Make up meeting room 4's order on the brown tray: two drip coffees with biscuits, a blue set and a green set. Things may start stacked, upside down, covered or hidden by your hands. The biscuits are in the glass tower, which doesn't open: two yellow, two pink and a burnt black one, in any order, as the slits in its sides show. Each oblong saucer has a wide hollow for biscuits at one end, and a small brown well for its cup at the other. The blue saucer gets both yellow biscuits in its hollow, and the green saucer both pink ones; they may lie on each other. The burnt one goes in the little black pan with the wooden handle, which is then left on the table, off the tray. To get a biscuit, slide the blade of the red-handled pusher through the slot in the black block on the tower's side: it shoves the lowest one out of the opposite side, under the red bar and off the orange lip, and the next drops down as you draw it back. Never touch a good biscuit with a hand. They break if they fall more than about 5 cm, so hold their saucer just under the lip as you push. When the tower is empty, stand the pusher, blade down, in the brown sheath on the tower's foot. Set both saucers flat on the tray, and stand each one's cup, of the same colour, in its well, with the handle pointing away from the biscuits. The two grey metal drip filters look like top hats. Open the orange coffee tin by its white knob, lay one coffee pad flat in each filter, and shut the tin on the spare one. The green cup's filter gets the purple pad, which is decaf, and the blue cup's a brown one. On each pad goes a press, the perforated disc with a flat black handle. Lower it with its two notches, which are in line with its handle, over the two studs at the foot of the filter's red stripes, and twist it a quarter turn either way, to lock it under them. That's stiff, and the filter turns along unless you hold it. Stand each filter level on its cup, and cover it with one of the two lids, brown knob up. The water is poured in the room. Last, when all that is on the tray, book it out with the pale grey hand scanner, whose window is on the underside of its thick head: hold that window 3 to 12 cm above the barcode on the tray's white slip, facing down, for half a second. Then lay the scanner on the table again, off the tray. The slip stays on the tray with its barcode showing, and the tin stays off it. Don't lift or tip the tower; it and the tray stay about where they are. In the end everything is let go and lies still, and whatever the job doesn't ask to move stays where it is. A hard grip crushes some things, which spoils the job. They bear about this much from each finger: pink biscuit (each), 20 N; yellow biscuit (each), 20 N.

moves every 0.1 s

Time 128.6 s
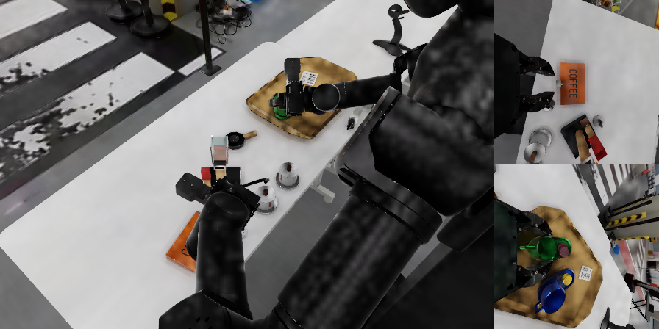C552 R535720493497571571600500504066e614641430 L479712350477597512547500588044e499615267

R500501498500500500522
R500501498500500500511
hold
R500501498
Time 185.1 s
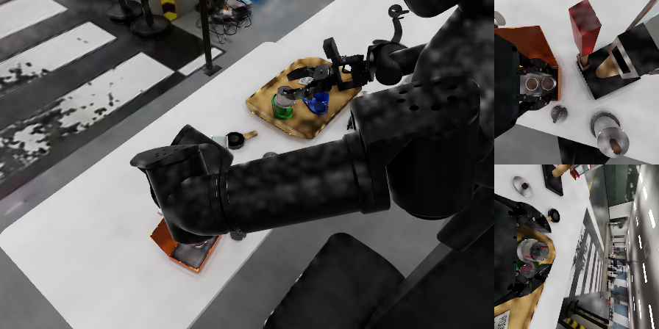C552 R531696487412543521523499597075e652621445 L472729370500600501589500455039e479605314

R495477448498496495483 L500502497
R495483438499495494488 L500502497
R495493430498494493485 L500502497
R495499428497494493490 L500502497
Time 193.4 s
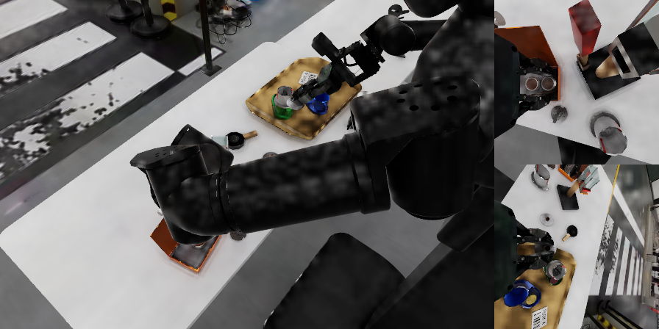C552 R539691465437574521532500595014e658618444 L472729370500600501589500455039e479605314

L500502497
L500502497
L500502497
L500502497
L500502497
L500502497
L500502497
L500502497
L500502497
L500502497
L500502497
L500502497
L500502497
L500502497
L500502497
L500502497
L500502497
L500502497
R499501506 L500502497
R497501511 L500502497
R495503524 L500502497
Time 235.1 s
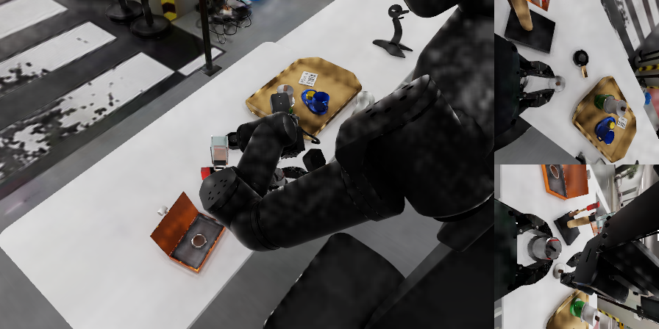C552 R519719405434550556565500576056e636646383 L521716428492586550599500516029e501631323

L496523522
L497525520
L496523512
L498518506
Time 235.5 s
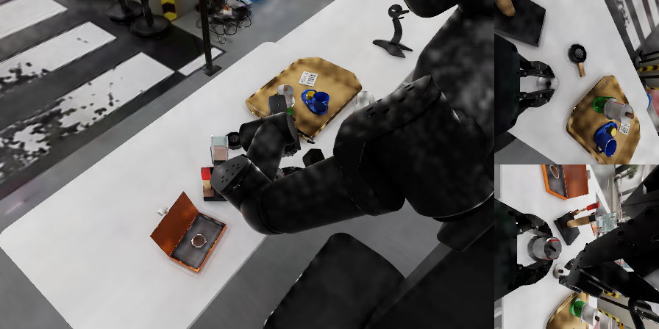C552 R519719405434550556565500576056e636646383 L520724435491586550599500517029e505632331

L499513501
L501508500
L502505500500500500470
L502503499500500500470
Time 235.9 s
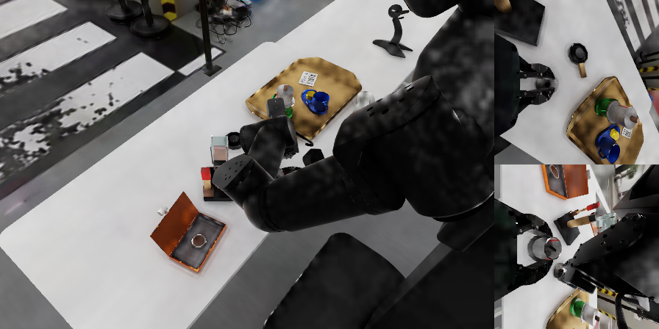C552 R519719405434550556565500576056e636646383 L519727435491586550599501517018e506633332

L503502499500500499479
L503502499499500499486
L502502498499500500486
L501502498499500500486
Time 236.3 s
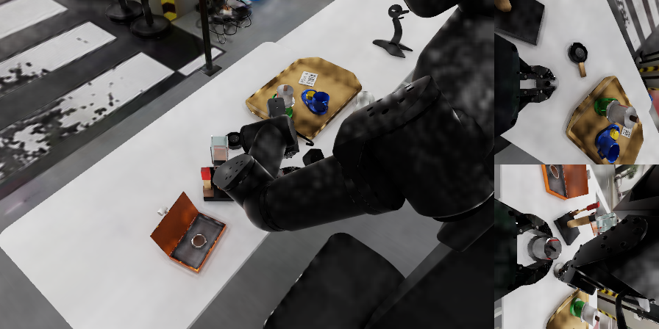C552 R519719405434550556565500576056e636646383 L520727436491586550598501517014e506633333

L501502498
L502501498
L501501498
L501501499
L501501499
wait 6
L501499499
L501497499
L500492500
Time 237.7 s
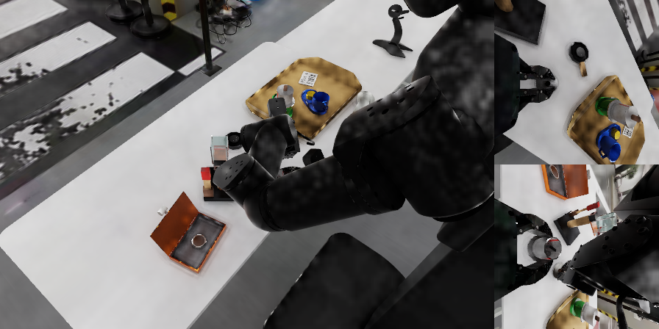C552 R519719405434550556565500576056e636646383 L521727434491587548599500517014e506633333

L499487501
L497478503502501500490
L497472505503502500490
L496459498503505501490
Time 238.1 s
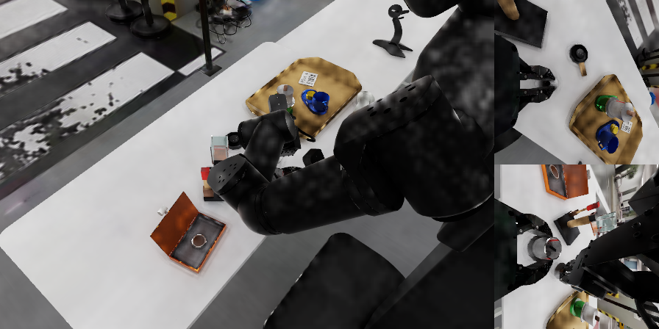C552 R519719405434550556565500576056e636646383 L521720432493588548599500514014e502631329

L498450491502508500490
L497451478503510500490
L498457467503510500490
L500474454502510500490
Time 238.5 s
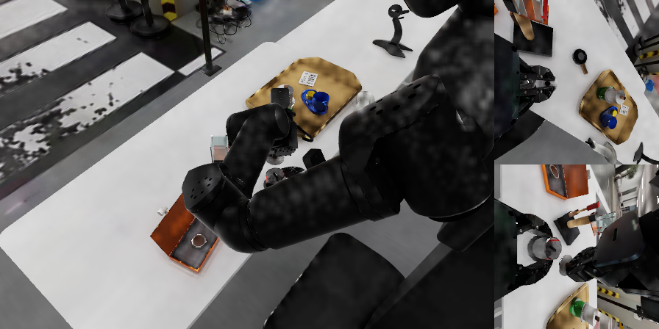C552 R519719405434550556565500576056e636646383 L522706418501587548600498501014e493625317

L502483453503511500490
L502496461502508500490
L504502473502506500490e498496472
L504504489501503500490
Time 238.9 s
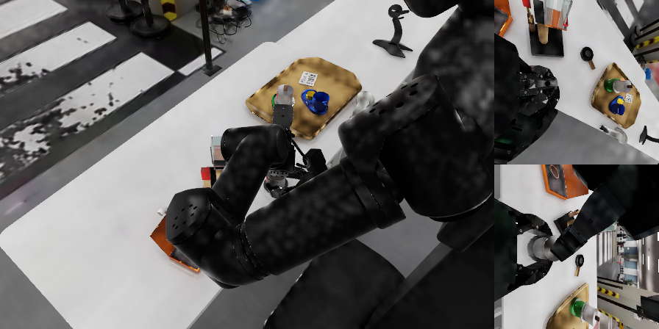C552 R519719405434550556565500576056e636646383 L523706403506587549599498490014e489621303

L501504498
L499499506
L498498505
L497497504
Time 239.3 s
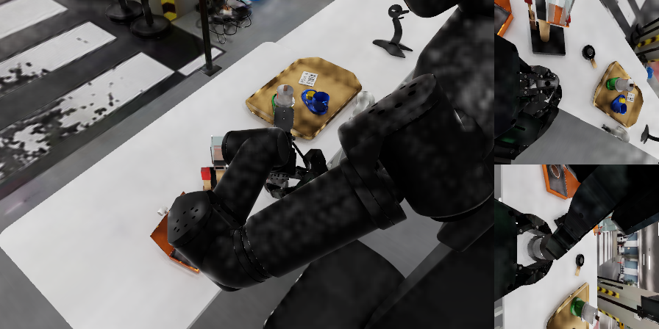C552 R520719405434550556565500576056e637646383 L523706403507587549599498489015e489622302

L497497504
L497497504
L497497504
L498497503
L498498503
L499498502
L499498502
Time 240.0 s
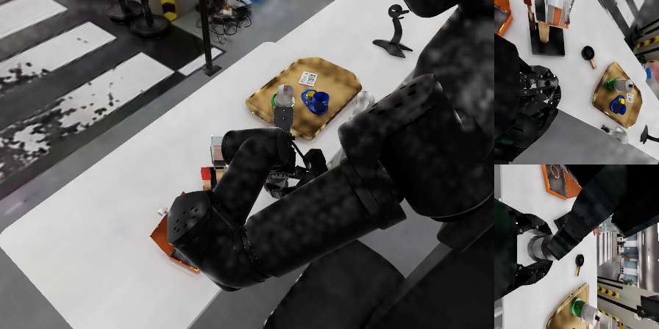C552 R520719405434550556565500576056e637646383 L523706404506587549599499490015e489622303

hold
hold
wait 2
L501499501
L502498502
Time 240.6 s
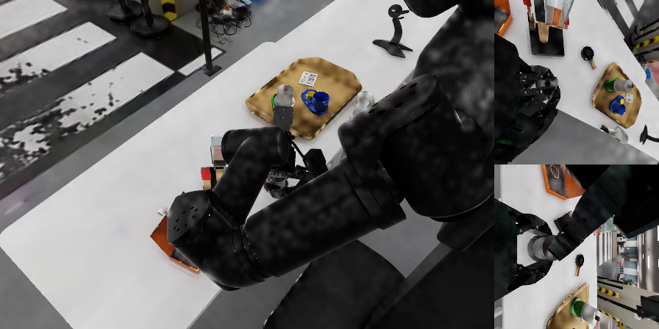C552 R520719405434550556565500576056e637646383 L522706404506587549599499490015e489622303

L501501501
L501504500
L500505499
L502504498
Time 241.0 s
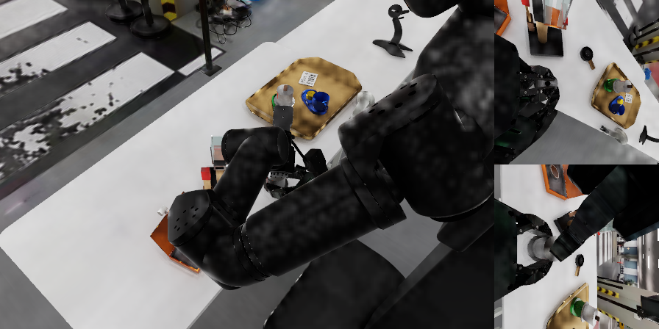C552 R520719405434550556565500576056e637646383 L522706405506586550599499490015e489622303

L502503498500500499520
L502502498500500499520
L501503497499500500517
L501503497499500500507
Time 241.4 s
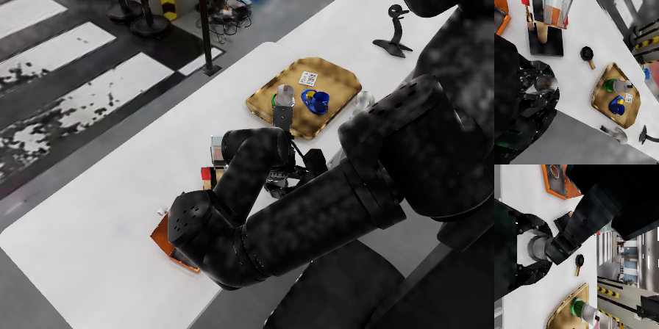C552 R520719405434550556565500576056e637646383 L522706405506586550599499490032e489622303

L502502499
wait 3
L500499500
L500497500
L500494500
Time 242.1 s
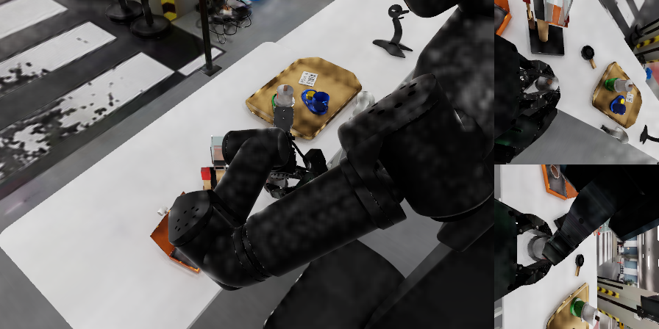C552 R520719405434550556565500576056e637646383 L523706404507587549599498490032e489622303

L499491501
L492489498500497500500
L486487496500495500500
L473488488498489500500
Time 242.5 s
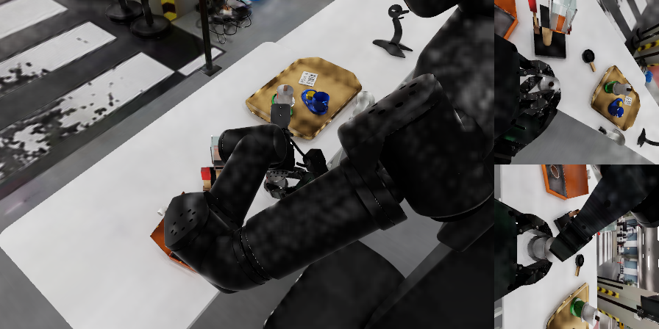C552 R520719405434550556565500576056e637646383 L520703402505587549600497496032e488620300

L464490482497483499500
L451492475496477499505
L444493471495474498505
L440494469495472498507
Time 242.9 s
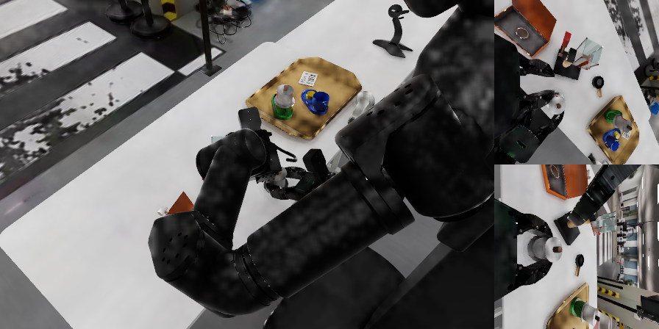C552 R520719405434550556565500576056e637646383 L501700391492591542596495529036e488617291

L438494468494472498500e502492475
L439494467494472498505
L438493468495471498500
L438494467494471498500
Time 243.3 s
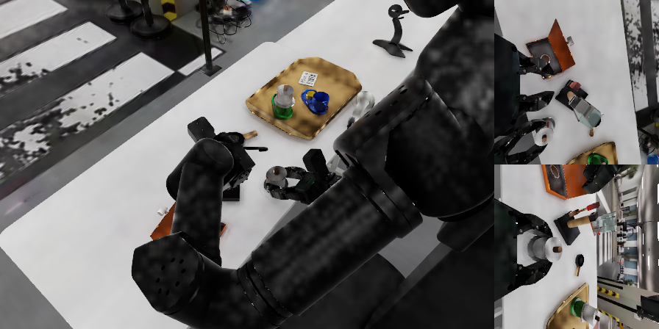C552 R520719405434550556565500576056e637646383 L478698378482594528576495565041e488613283

L439494467494472498500
L446494471495476499500
L451493475496479500500
L466495484497485499500
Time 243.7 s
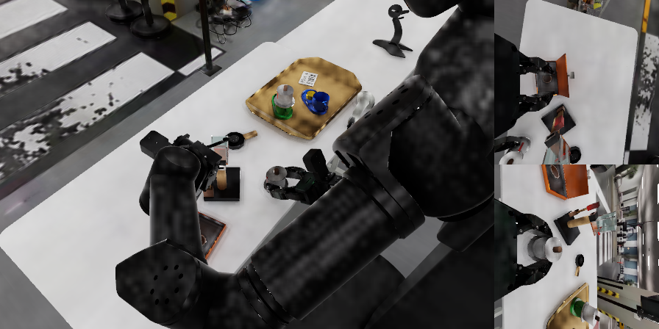C552 R520719405434550556565500576056e637646383 L459697366478597514551499586042e487610280

L475496489498490500500
L487497496500495500500
L495497500
L497497501
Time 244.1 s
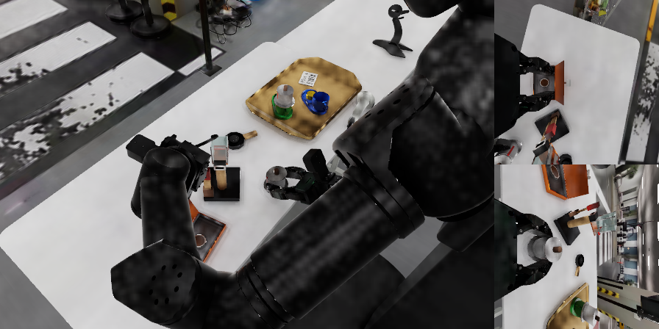C552 R520719405434550556565500576056e637646383 L455696364478597512546500589042e487610281

L497498500
L498498500
L498497501
L498498501
hold
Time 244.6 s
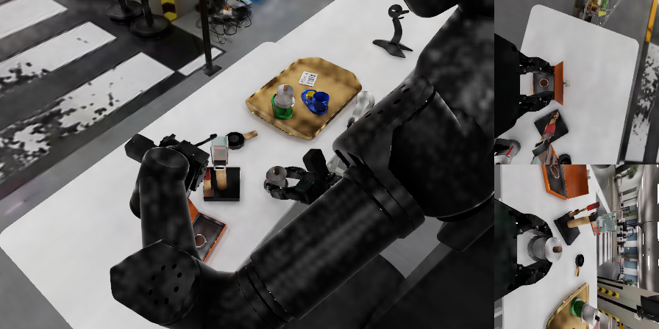C552 R520719405434550556565500576056e637646383 L454696364477597512545500589042e486609281

hold
hold
R503499505 L495501503
R507498509500501500490 L490503505
R516495519501503501490 L481508509
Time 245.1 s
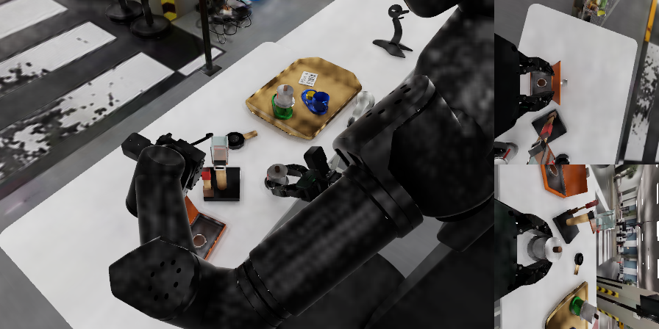C552 R521718408434549557565500576056e639646385 L451696366477597512546499589042e486610283

R523494525501504501490e518498524 L475512512
R531491534501505501490e524496530 L475515512
R530487538503504501490 L478517510499499501500
R532486539502506502490 L488518504
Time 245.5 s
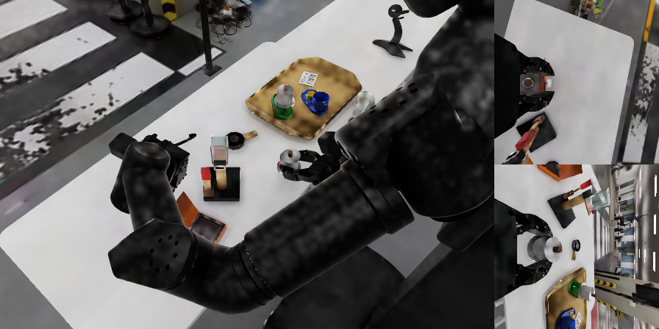C552 R532714421437547562570500571056e647644394 L442702371476596512545500589042e484612292

R535489540502506501490 L496518501
R536488540502506501490 L499514499
R535488540502506501490 L501510499
R535488540502506501490 L501505499500500500477
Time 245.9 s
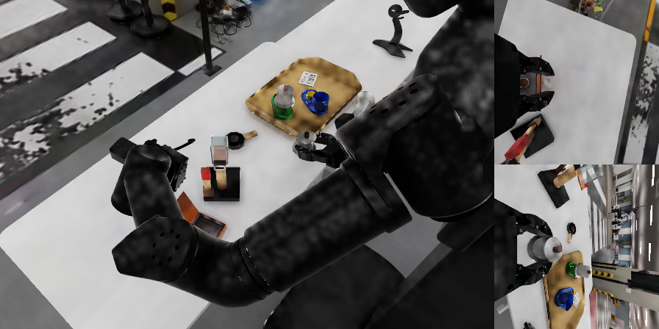C552 R546710437442545568576499565056e657639400 L441706371476596512545500589039e485614294

R535488541502506502490 L502504499499500500477
R535488541502506502490 L502503499499500499482
R535489540503506501490 L502503499500500499493
R531489535503505501490 L502502499500500500495
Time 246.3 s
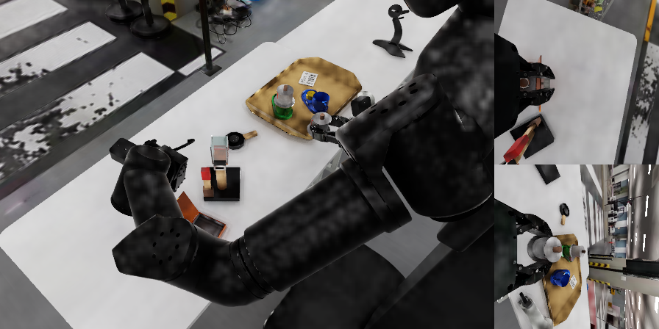C552 R559705453447542574581499559056e665633405 L441706371476596512545500589024e485614294

R528490531502504501490 L502502499500500500495
R520493522 L502502499500500499495
R514495515501502500490e508494499 L502502499500500499505
R506497506e504498495 L502502499
